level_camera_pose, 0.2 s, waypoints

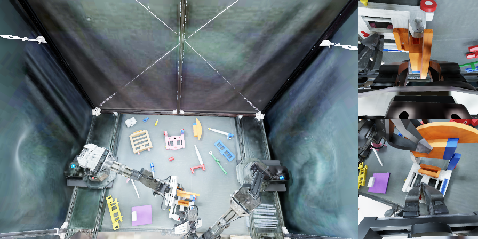R 37 1176 41, -36 64 68, 93 29 22, 0. L 52 1122 129, 61 78 -10, 13 2 99, 28. Camera 1215, 2 88 47, 100 -2 0
R509794260464564568593529522000 L513781282561578490513502599028

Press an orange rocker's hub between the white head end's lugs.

R510794260464565567593529521000 L510780282562578494509501600000
